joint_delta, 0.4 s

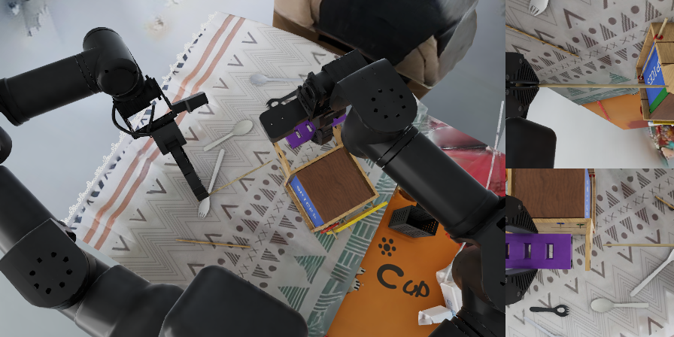R joints -103 -17 96 -89 -12 14 89, 459 40 237, 2 -2 -100, 52 85 -1, 44. L joints -84 79 -89 -110 108 81 -36, 222 182 179, -45 -74 -50, -26 -43 86, 4. Camera 164 18 1035, 19 11 -98, 49 -87 0

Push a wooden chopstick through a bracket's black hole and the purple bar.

R510517523487499524468456 L498480500521509500508496
